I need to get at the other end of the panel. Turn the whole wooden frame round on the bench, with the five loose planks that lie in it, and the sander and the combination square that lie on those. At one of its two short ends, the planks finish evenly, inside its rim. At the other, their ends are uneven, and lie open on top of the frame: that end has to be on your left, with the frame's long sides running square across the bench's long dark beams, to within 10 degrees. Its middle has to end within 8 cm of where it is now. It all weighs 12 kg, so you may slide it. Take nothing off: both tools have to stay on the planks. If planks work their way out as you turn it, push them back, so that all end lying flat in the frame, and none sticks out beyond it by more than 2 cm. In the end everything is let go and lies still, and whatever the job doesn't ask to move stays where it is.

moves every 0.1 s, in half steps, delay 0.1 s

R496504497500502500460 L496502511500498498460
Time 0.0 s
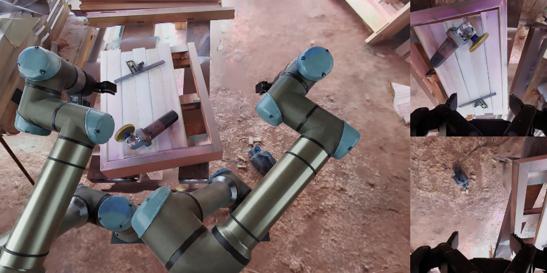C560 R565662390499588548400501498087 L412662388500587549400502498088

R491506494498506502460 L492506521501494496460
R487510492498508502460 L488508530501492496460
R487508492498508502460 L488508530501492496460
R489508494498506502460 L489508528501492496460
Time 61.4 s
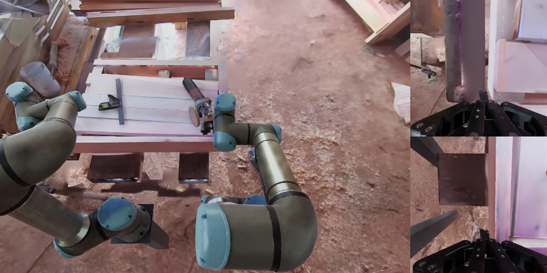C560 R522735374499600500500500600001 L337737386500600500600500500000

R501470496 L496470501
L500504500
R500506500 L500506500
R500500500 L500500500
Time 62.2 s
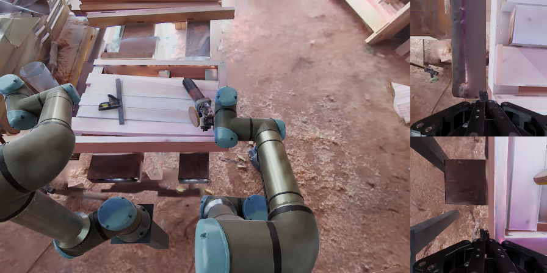C560 R522728373499600500500500600001 L336730387500600500600500500000

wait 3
R499468492500500500540 L496470520506500501540
R501436484500500500540 L491438539510500500540
R500410480502500500540 L488410555514500501540
R500412478500500500540 L490410553512500500540
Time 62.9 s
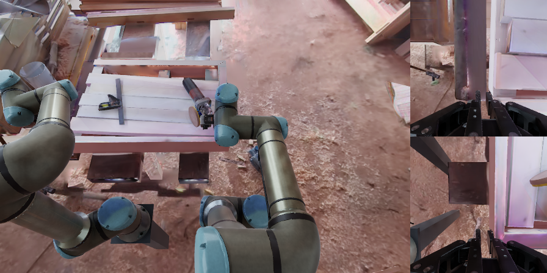C560 R522721372499600500500500600021 L335724391500600504600500500018

R500412478500500500540 L490410553514500501540
R500412478500500500540 L490410555514500501540
R502412480500500500535 L490410555514500501539
R502412480500500500522 L488412553512500500527
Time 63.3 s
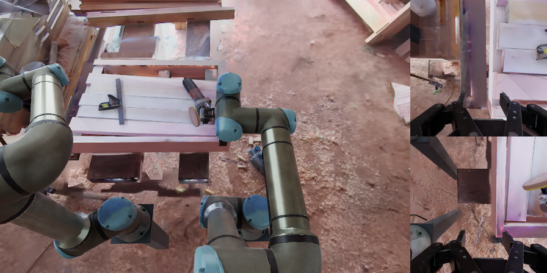C560 R522705367499600500500500600073 L333707401499599513600501500066

R502412480500500500509 L490414553512500500516
R500414478 L490414555513500498500
R501444486 L496444536508500499500
R501476494 L499478516
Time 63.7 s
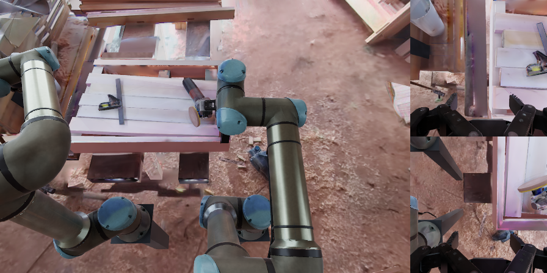C560 R522690364499600500500500600087 L331692410500598520600500500087

hold
hold
hold
hold
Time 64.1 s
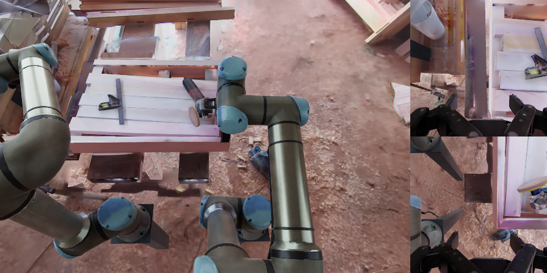C560 R522688363499600500500500600087 L331690411500598521600500500087

hold
hold
hold
hold
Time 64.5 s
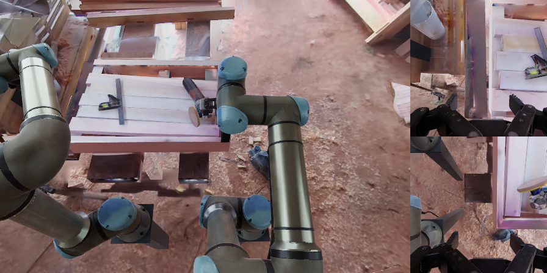C560 R522688363499600500500500600087 L331690411500598521600500500087

hold
hold
hold
hold
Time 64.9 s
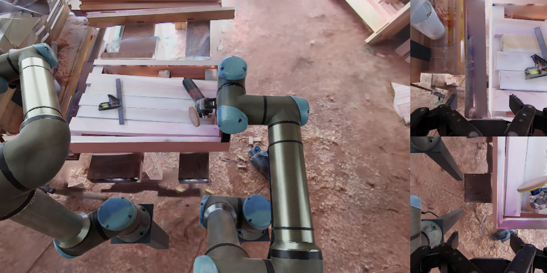C560 R522688363499600500500500600087 L331690411500598521600500500087

hold
hold
hold
hold
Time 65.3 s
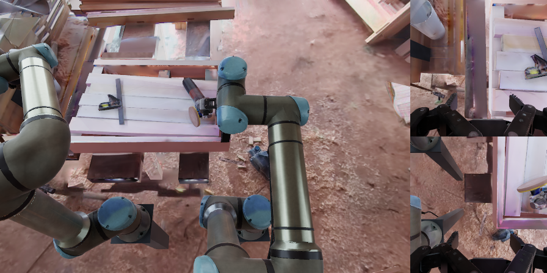C560 R522688363499600500500500600087 L331690411500598521600500500087

done
